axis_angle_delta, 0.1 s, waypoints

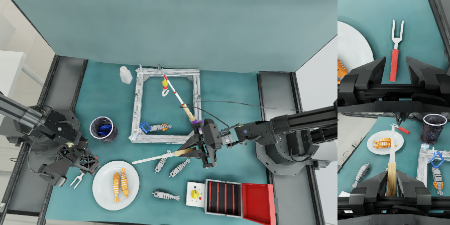R -64 -61 140, -30 87 -39, 95 30 -7, 15. L -136 312 55, -35 19 -92, 41 91 3, 39. Camera -175 -21 802, 36 2 -93, 7 -100 1

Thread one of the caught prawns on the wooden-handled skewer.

right position: 5.7 -2.3 2.7; rotation: -0.04 0.02 -1.00 1.5; gripper: 0.0
left position: 0.2 -2.3 0.5; rotation: 0.17 -0.07 0.98 13.2; gripper: 4.0
